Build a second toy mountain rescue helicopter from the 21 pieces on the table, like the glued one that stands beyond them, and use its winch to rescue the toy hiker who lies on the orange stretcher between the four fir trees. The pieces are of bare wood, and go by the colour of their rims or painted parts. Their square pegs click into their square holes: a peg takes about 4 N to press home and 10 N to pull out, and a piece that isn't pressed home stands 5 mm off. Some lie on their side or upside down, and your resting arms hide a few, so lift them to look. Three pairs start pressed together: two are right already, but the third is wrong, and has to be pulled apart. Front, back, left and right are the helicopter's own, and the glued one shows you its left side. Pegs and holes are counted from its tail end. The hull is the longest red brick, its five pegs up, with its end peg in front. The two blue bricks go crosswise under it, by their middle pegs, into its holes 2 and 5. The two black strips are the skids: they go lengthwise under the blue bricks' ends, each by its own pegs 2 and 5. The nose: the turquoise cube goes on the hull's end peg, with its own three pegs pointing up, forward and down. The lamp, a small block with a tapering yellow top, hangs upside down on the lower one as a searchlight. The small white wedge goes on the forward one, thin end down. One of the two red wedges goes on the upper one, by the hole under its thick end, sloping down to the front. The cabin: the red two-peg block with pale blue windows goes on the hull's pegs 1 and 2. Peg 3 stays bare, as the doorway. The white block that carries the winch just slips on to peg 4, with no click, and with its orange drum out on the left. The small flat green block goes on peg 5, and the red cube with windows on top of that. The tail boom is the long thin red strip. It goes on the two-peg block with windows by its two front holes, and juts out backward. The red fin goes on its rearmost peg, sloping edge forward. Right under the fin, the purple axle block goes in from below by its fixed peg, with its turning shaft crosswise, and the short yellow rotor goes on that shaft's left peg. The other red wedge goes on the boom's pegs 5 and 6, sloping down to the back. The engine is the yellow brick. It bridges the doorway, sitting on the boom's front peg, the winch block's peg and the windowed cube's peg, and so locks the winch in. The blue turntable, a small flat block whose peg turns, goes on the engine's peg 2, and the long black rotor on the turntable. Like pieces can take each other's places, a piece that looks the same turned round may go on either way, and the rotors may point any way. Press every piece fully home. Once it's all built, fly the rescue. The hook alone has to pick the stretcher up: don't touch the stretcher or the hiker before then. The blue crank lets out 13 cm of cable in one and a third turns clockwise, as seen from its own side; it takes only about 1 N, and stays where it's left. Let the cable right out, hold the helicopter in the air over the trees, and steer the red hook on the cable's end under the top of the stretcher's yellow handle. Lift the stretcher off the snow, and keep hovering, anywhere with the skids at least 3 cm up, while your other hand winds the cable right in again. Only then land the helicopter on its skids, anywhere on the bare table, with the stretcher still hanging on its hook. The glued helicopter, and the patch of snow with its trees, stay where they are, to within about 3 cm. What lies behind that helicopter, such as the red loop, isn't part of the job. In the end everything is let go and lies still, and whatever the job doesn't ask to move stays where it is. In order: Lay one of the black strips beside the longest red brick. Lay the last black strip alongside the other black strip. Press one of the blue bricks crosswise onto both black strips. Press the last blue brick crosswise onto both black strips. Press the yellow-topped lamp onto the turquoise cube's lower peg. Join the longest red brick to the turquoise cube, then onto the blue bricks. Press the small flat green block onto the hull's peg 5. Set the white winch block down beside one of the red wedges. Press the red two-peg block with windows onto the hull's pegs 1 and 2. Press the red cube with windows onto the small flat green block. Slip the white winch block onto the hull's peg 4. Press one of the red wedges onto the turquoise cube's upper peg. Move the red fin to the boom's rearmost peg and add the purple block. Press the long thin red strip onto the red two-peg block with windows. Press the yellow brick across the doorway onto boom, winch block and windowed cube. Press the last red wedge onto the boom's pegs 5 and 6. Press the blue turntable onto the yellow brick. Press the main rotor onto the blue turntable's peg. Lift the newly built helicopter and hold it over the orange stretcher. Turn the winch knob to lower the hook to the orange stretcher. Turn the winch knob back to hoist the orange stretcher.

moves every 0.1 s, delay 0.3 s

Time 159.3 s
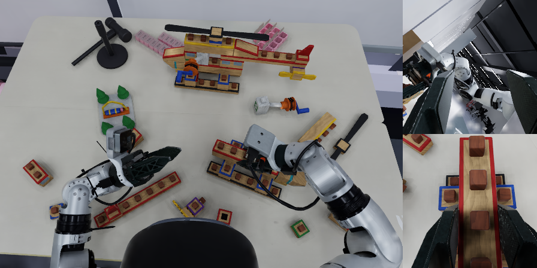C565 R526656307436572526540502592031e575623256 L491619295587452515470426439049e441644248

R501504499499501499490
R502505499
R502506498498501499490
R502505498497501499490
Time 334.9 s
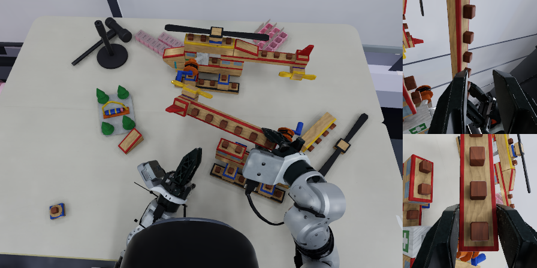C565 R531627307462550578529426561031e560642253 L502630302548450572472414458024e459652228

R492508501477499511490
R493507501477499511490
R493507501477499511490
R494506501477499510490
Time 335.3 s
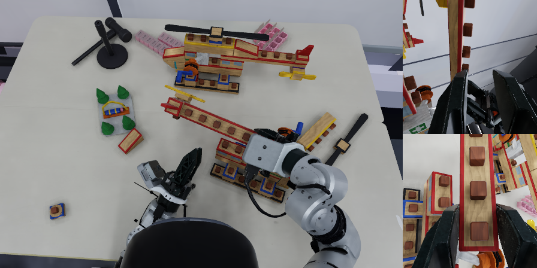C565 R528630307453561564537448577031e566633259 L502630302548450572472414458024e459652228

R494504502478499510490
R494506502478500510490
R493507502478500511490
R495507501484500508490
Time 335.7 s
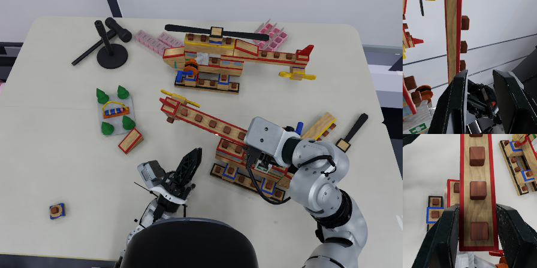C565 R526632308445569547541473587031e566628264 L502630302548450572472414458024e459652228

R497506501491499506490 Le505500498
R498505501496499503490 Le505500498
R499504502498499503490e504498497
R499503502498499502490e505496497
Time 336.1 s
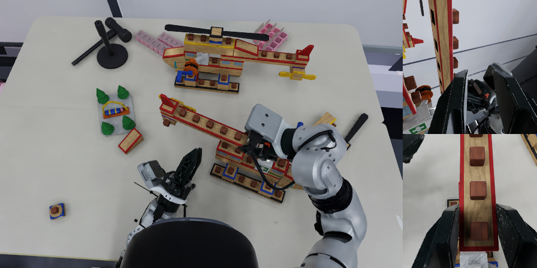C565 R524635308438572532543496590031e566626266 L502630302548450572472414458024e460652227

R498503500498498503490
R496500500499499503490
R498497501
R499494502
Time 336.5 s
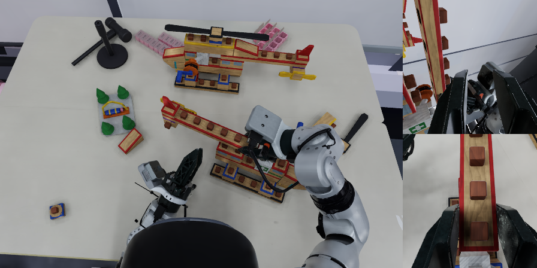C565 R524638308437572530543500590031e566626265 L502630302548450572472414458024e460652227

R499494502
R499494502
R499494501
R499495501
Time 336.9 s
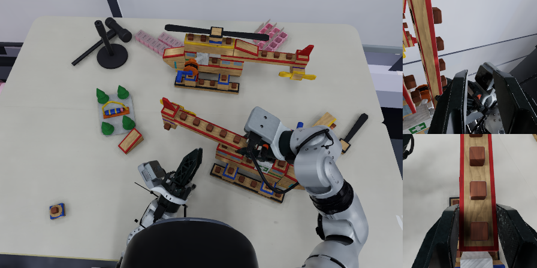C565 R524639308437572530543501590031e566627264 L502630302548450572472414458024e461652227

R499497501
hold
hold
hold
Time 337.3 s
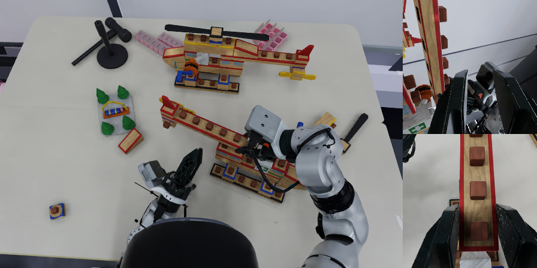C565 R524638308436571530543501590031e566627265 L502630302548450572472414458024e461652227

hold
R495503501500499499490
R491505501500498498490
R492506501
R494506501
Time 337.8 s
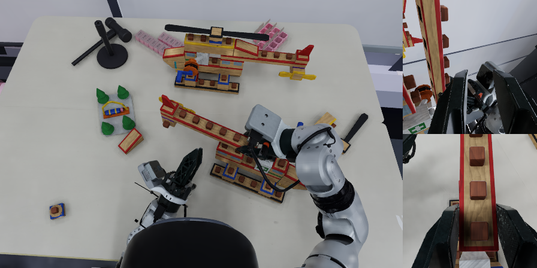C565 R524638308436571530543501590031e566627265 L502630302548450572472414458024e461652227

R494506502500500498490
R493506502e500495503
R495505502500499498490e502494502
R496507498
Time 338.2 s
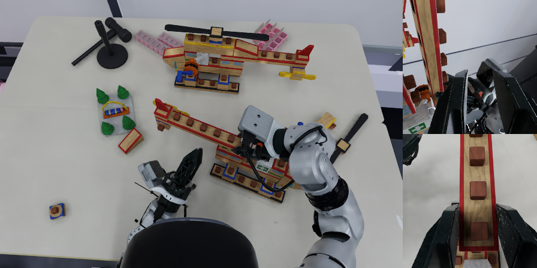C565 R520639308436571527540501592031e565627266 L502630302548450572472414458024e461652227

R497508499
R499506500
R500505500
R500503500
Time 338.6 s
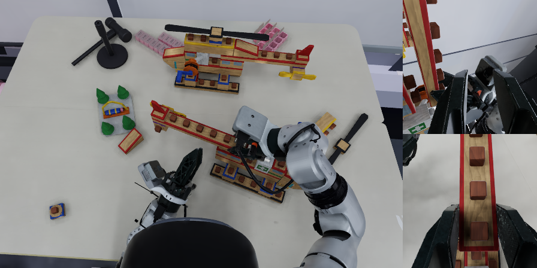C565 R519641309437572527539500592031e565626267 L502630302548450572472414458024e461652227

R500503499
R500502499
R500502499
hold
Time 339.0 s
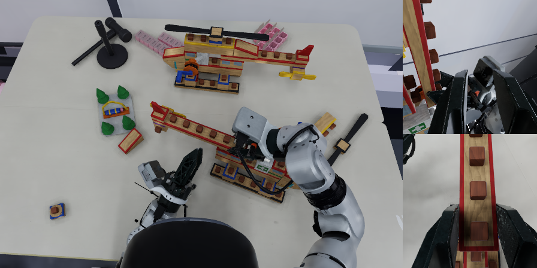C565 R519642309437572527539500592031e565626266 L502630302548450572472414458024e461652227

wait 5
R500501500
R500503500501500499490
R500503500
R500503501
R501503501
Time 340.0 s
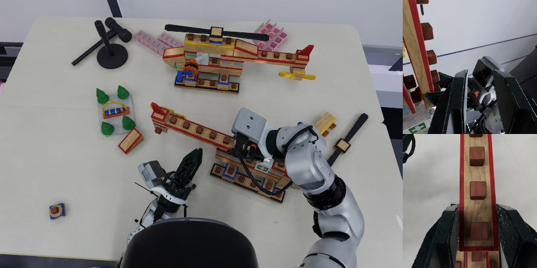C565 R519643309437573527539500592031e565627266 L502630302548450572472414458024e461652227

R501503501
R502504501
R502505500
R502505499
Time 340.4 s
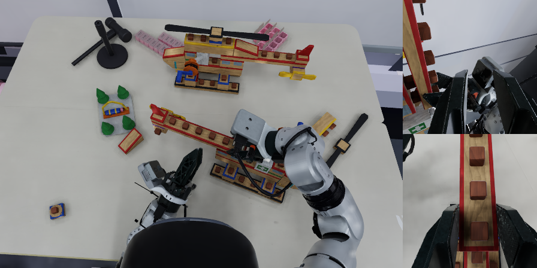C565 R519643309437573527538498592031e565627266 L502630302548450572472414458024e461652227

R501504499498501500490
R502503499
R502504499497501500490
R502503499
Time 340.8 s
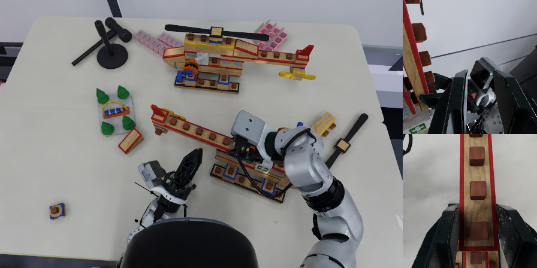C565 R519644309437573528539498592031e565628265 L502630302548450572472414458024e461652227

R502503500
R502503500
R502503500
R502503499
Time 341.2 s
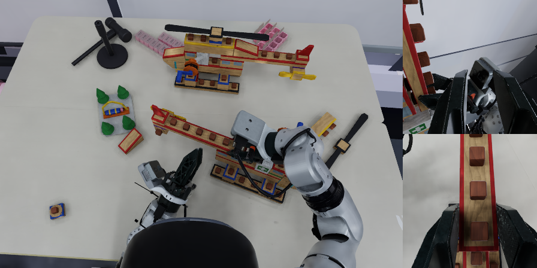C565 R519644309437573527539499592031e565628265 L502630302548450572472414458024e461652227

R502502499
R502502500
R501502500
R501502500
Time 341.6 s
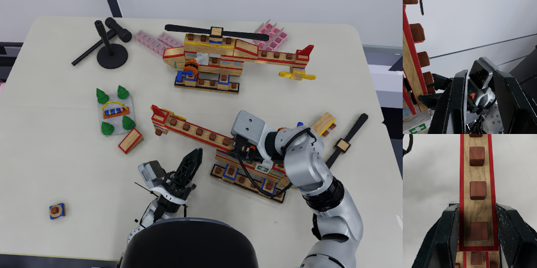C565 R519644309437573527539500592031e565628265 L502630302548450572472414458024e461652227

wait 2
R502505499499501499490
R502509498498501499490
R503512497497502499490
R504515496495502498490
R504514496494502496490
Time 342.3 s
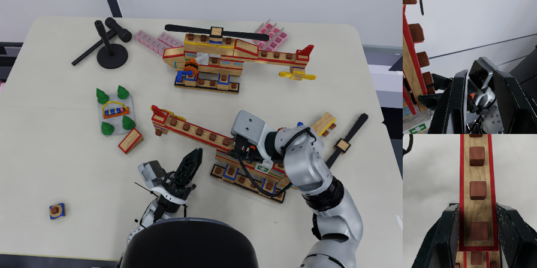C565 R519645309437573526539500592031e565628265 L502630302548450572472414458024e461652227

R504513495493502494490
R504512495494502495490
R503512495495502497490
R503511496497502502490
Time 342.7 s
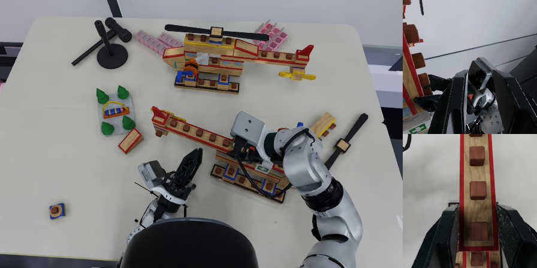C565 R519646309438574526539500592031e565628265 L502630302548450572472414458024e461652227

R504510495498502507490
R503509496499502506490
R503509496498502503490
R504510496495503498490
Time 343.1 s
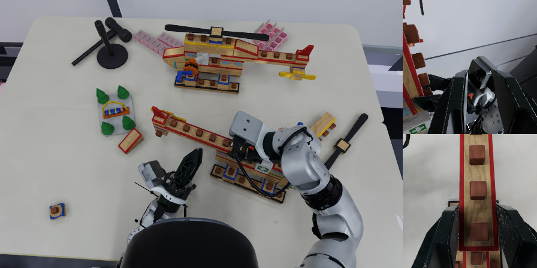C565 R519646309438574526539500592031e565628265 L502630302548450572472414458024e461652227

R503510496494502495490
R502505498496501496490
R500500500500500498490
R499498501
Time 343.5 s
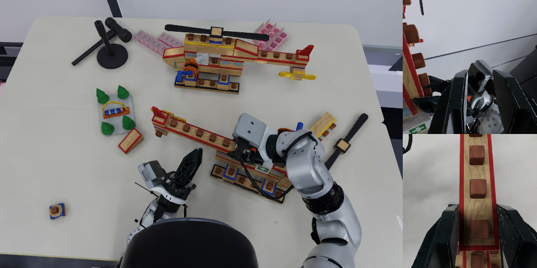C565 R519646309435571527539500592031e565630263 L502630302548450572472414458024e461652227

R499497501502499500490
hold
hold
hold
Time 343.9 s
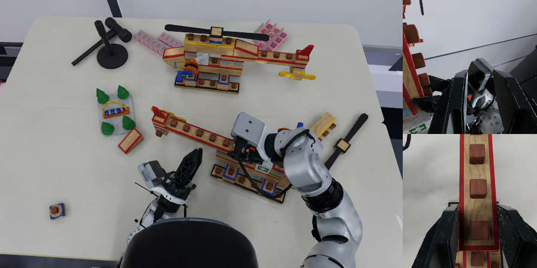C565 R519646309437573526539500592031e565629264 L502630302548450572472414458024e461652227

hold
R502504499498501499490
R503508497496502499490
R504512496494503498490
R504514494493503498490
R504514494493503498490
R505515494493503498490
R505515494492503496490
R504514494492503494490
R504515494492503495490
R504514494493503497490
R504513494495503502490
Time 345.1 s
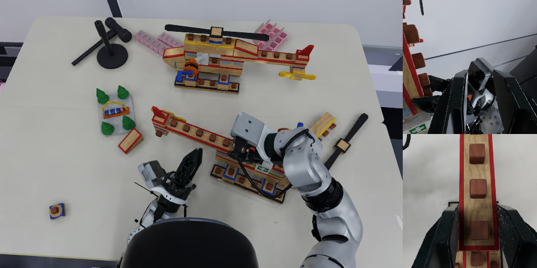C565 R519646309438574526539500592031e565629265 L502630302548450572472414458024e461652227

R504513494497503506490
R504512494497503505490
R504512494495503502490
R504512494492502496490
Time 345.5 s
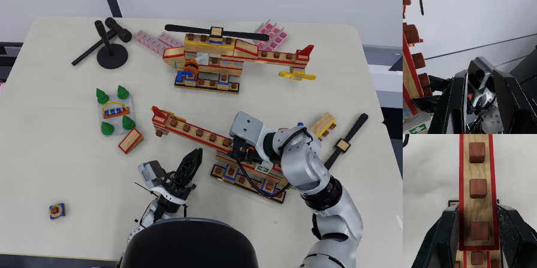C565 R519646309438574526539500592031e565628265 L502630302548450572472414458024e461652227

R504512494491502492490
R505514494492503496490
R505513494495503503490
R504512494495503502490
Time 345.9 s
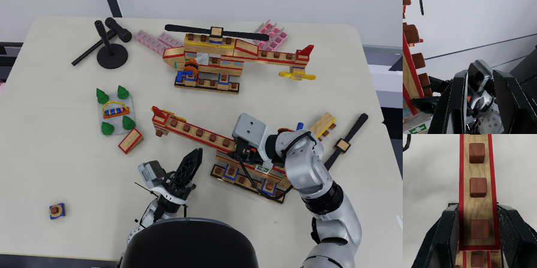C565 R519647309437573527539500592031e565630263 L502630302548450572472414458024e461652227

R503511495494502498490
R502506497496501497490
R500499500500500498490
R499498500501500500490
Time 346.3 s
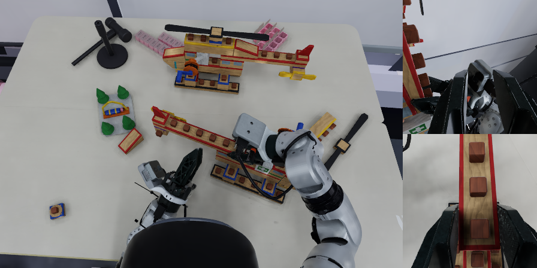C565 R519647309436572527539501592031e565630264 L502630302548450572472414458024e461652227

R499497501501499500490
R499498501
hold
hold
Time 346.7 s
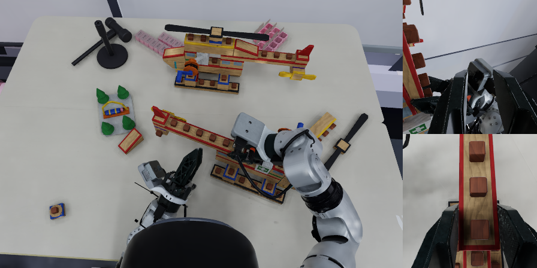C565 R519647309438574526539501592031e565629264 L502630302548450572472414458024e461652227

hold
R500499500500500500518
R500499500500500500518
R500499500501500500516
R499498501
R499498500
R499498500
R499498500
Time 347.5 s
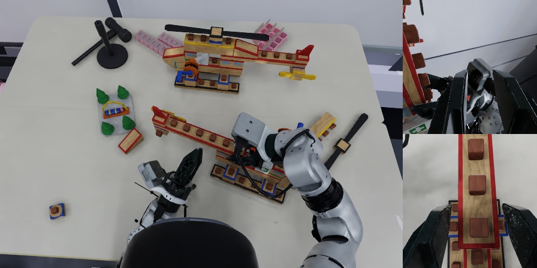C565 R520647308438574526540502592048e565629264 L502630302548450572472414458024e461652227

R500493500
R500487500
R503479499
R505476498
